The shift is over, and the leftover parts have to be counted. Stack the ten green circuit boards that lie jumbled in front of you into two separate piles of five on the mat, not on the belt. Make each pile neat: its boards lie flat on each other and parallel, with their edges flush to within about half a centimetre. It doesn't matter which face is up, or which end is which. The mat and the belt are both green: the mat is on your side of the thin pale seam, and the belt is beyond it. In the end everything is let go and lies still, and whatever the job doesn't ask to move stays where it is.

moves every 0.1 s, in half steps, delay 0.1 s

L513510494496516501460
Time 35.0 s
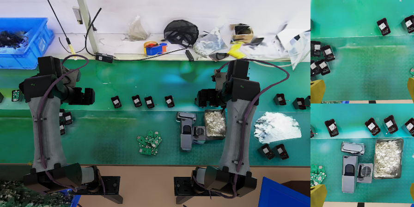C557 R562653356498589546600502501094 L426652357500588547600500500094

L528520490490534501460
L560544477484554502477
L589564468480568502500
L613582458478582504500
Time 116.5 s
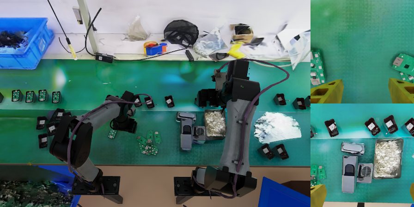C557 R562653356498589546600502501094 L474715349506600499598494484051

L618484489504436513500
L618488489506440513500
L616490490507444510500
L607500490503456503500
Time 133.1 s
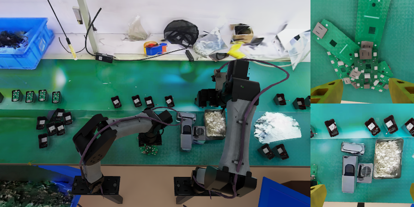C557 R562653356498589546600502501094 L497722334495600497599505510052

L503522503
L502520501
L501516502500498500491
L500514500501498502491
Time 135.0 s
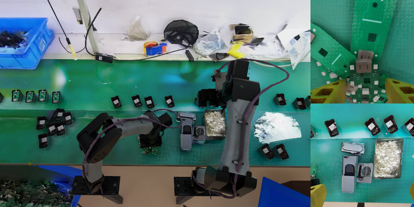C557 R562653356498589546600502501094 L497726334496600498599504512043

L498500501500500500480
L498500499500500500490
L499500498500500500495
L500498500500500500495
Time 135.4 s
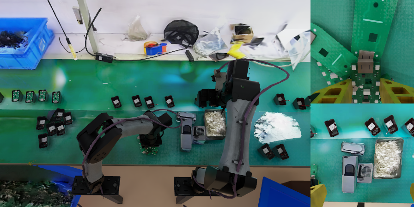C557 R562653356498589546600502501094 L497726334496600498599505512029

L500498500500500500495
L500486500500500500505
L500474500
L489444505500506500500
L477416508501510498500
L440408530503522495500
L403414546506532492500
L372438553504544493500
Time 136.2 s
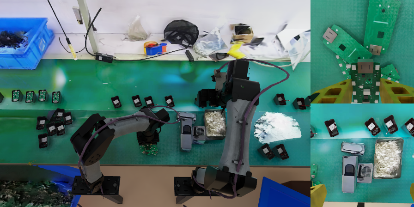C557 R562653356498589546600502501094 L490716338497600499600503508029

L357464547503554495500
L364480541501560496500
L375482544504562493500
L403500538504554493500
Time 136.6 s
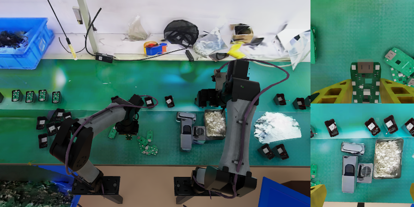C557 R562653356498589546600502501094 L466713347498600499600502491029

L425518530502546493500
L458524520502536493500
L479522521504526493500
L495512518504518493500
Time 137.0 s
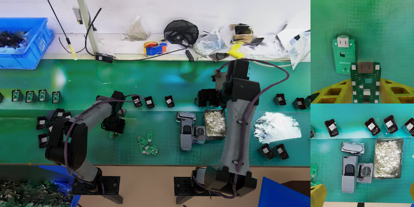C557 R562653356498589546600502501094 L455716349498600497598501478029

L504504513504512493500
L507500510504508493500
L509498508504506493500
L508498506504504493500
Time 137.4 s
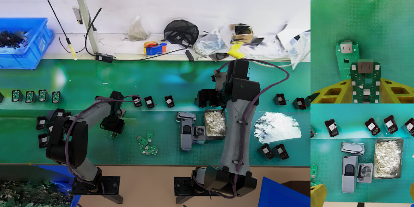C557 R562653356498589546600502501094 L454718350498600498596501473029

L508498506502504493500
L508496506502502493500
L508496506502502493500
L508496506502502493500
L508496506502502493500
L508496506502502493500
L508496506502502493500
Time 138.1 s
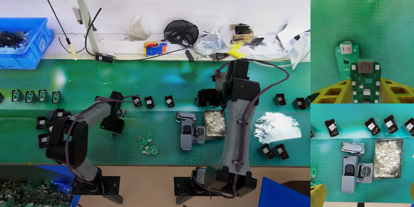C557 R562653356498589546600502501094 L454718350499600498596501473029

L506496507503502495500
L504496507
L504496505
L503496503
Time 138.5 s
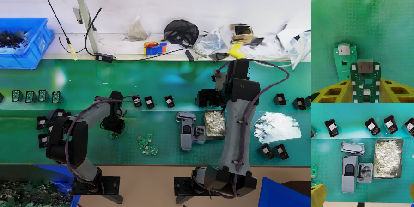C557 R562653356498589546600502501094 L454718350501600499596499472029

L503496503
L503496503
L503496503
L501496504
L501496504
L501496504
L501496504
L501496504
L501496504
L488500508502500501500
L476504511504500505500
L460514513505498509500
L450524514504500513500
L455534509502500514500
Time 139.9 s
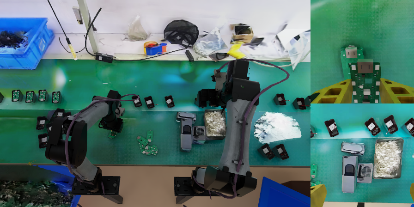C557 R562653356498589546600502501094 L451718352500600501596500473029

L465542502499502513500
L487538498497502505500
L501530496498502499500
L503520497
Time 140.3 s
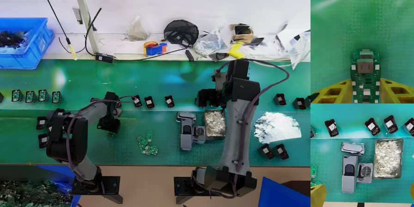C557 R562653356498589546600502501094 L448723353497600501596503473029

L501514496
L500512492
L499512490
L499512490
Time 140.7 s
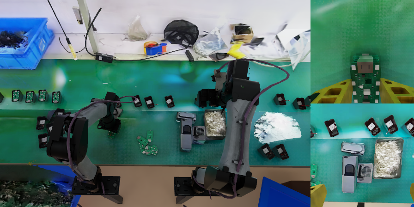C557 R562653356498589546600502501094 L448723354498600503596503473029

L499512490
L499512488
L499512488
L499512488
L499512488
L499512490
L499510490
L498506494
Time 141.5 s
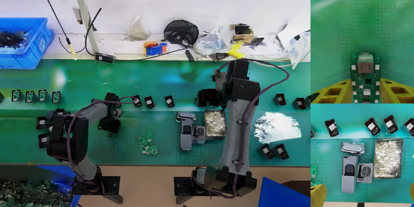C557 R562653356498589546600502501094 L448724353498600501596502473029

L499504498
hold
hold
hold
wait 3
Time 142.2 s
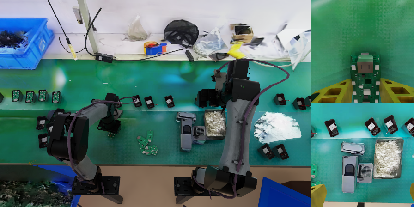C557 R562653356498589546600502501094 L448725353498600501596502473029

hold
hold
L499500498500500500523
L499500498500500500523
L499500498500500500515
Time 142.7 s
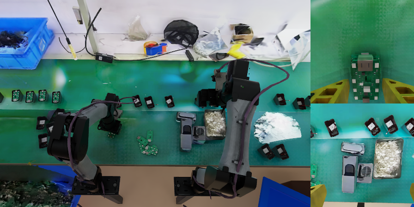C557 R562653356498589546600502501094 L448725353498600501596502473044

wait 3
L500480500
L500462500
L526442495500476500500
L550422494502452499500
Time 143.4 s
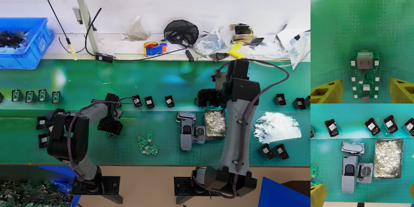C557 R562653356498589546600502501094 L448724352497600499596502474052

L581428485502420501500
L596444473498396501500
L600462465496374501500
L601468467496360499500
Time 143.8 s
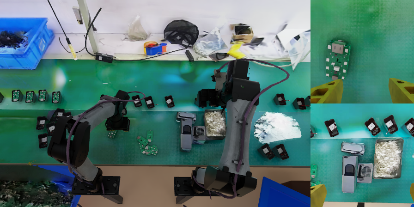C557 R562653356498589546600502501094 L463715350498600500599502511052

L607474474496362499500
L614482476497366497500
L606496478497394497500
L596508481499418496500
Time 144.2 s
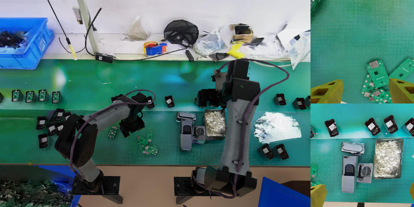C557 R562653356498589546600502501094 L479713346501600498582501558052

L560526477496446501500
L532536474495466505500
L507524488497478505500
L491516496497482505500
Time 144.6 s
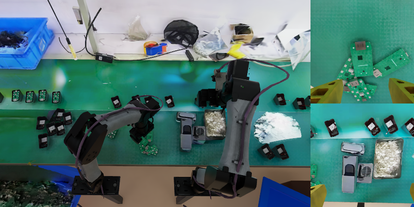C557 R562653356498589546600502501094 L488718342501600496564503577052

L490506503499488502500
L494504502499492502500
L494502500499494502500
L493502498497496505500
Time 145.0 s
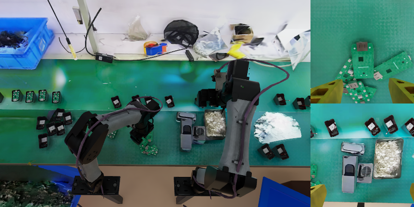C557 R562653356498589546600502501094 L488718342502600496562502579052

L493502496497496505500
L493502496497496505500
L493502496497496505500
L493502496497496505500
L493502496
L493502496
L493500498
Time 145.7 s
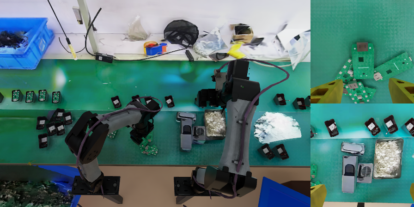C557 R562653356498589546600502501094 L488719342501600495561503579052

L494500500
L496498499
L496498501
L497498503
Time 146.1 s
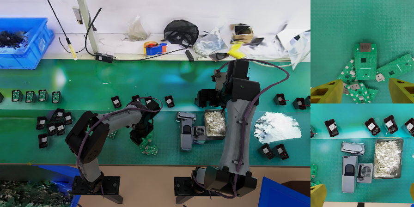C557 R562653356498589546600502501094 L488719341500600494560505580052

L497498503
L497498503
L497498503
L497498503
L499498502
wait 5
L501506502
L501516502
L502526501
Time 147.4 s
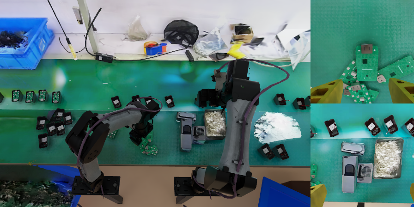C557 R562653356498589546600502501094 L487719342499600494560505580052

L502534501
L500538500
L500536500
L502528501
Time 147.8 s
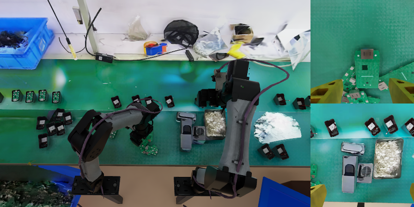C557 R562653356498589546600502501094 L487723341498600494560506580052

L503524503
L502520501503500497491
L500520500501500498491
L499518498501500498495
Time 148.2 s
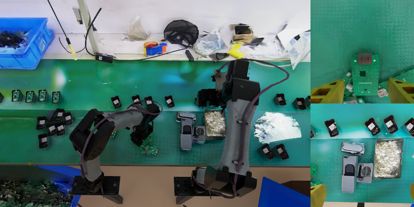C557 R562653356498589546600502501094 L487725342499600494560505580046

L500516500
L499514498
L499512498
L499510498
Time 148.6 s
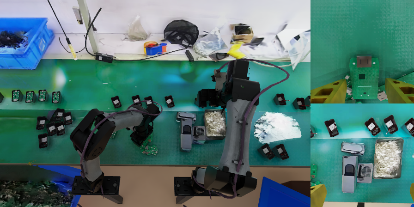C557 R562653356498589546600502501094 L488727342500600495560504580043

L499510496
L497508497
L497508497
L497508497
L499508496
L499508496
L499506496
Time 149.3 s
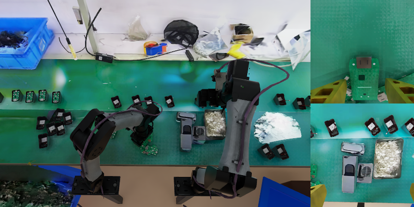C557 R562653356498589546600502501094 L488727342500600495560504580043

L499506498
L499506498
L499506498
L499506498
L499506498
L499504498
hold
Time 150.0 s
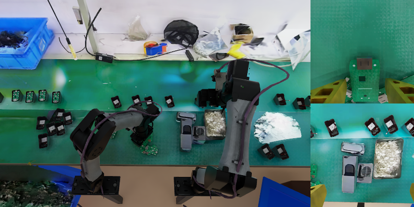C557 R562653356498589546600502501094 L487727342500600495560504580043

hold
hold
L499502498500502500480
L499502498500502500480
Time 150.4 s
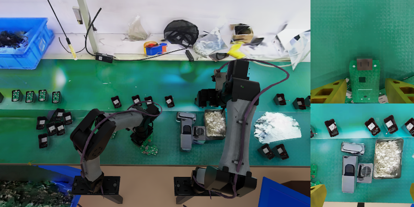C557 R562653356498589546600502501094 L488728342500600495560504580039

L499500498500500500490
L499500498500500500495
L499500498500500500495
L499500498500502500495
L500488500500502500505
L499478498
L498460499500506500500
L496442499500512500500
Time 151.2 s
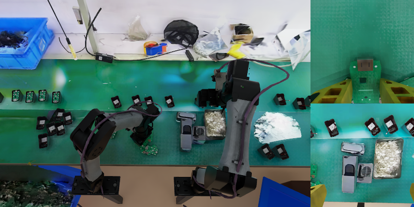C557 R562653356498589546600502501094 L487728342499600495560504580029

L485432506504542499500
L475428513508568498500
L457442516510596499500
L445456520511614503500
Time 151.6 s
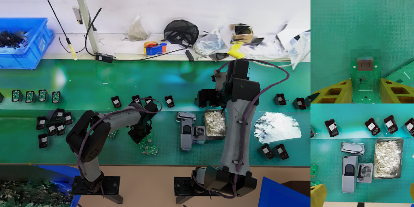C557 R562653356498589546600502501094 L484721343499600496577504564029

L440466523514624504500
L435474519514630504500
L442480516513626501500
L454484519512620492500
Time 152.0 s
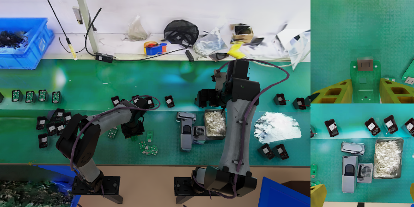C557 R562653356498589546600502501094 L475718345497600500598503520029

L464506521509590493500
L470526519505562495500
L484530515505538495500
L494528514505524495500
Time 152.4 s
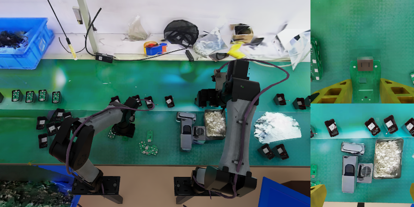C557 R562653356498589546600502501094 L466721346498600500598502482029

L504514515507516494500
L511504516507510494500
L512498513507506494500
L512496511505504495500
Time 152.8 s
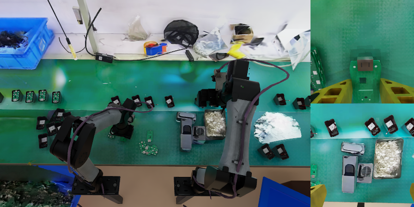C557 R562653356498589546600502501094 L465724346498600501597502475029

L509496508505504495500
L509496508503504495500
L508496506503502495500
L510496506503502495500
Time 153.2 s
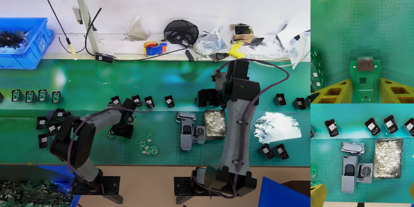C557 R562653356498589546600502501094 L465724347498600502597502474029

L510496506503502495500
L510496506503502495500
L510496506503502495500
L510496506503502495500
L508496506
L507496504
L505496505
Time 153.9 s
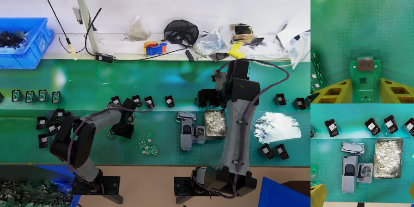C557 R562653356498589546600502501094 L465724347500600502597501474029

L503496503
L503496503
L503496503
L503496503
L503496503
L503496503
L503496503
L503496503
L503496503
L503496503
L497502505
L491508507
L491520505
L490530501
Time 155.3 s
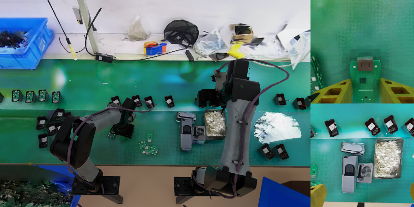C557 R562653356498589546600502501094 L466724348501600503596500473029

L493532496
L492530494
L495522495
L494518493
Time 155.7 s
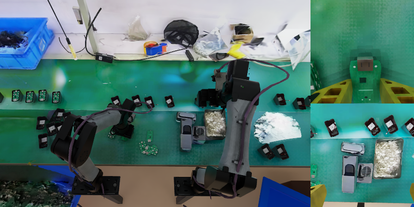C557 R562653356498589546600502501094 L465726349502600505596500473029

L491514492
L491514490
L491514490495500504500
L491514490494500502500
L491514490495498504500
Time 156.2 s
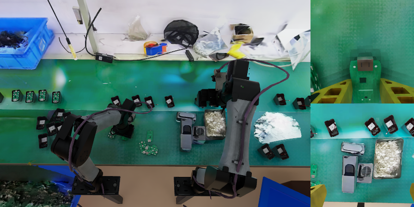C557 R562653356498589546600502501094 L466727349502600505596500473029

L491514490495498504500
L491514490495498504500
L491514490495498504500
L491514490495498504500
L491514490495498504500
L491514490495498504500
L493512490
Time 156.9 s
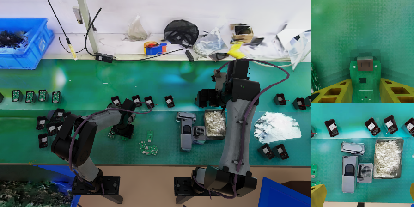C557 R562653356498589546600502501094 L465727349501600504596500473029

L494508493
L497504497
hold
hold
L498502499500498500523
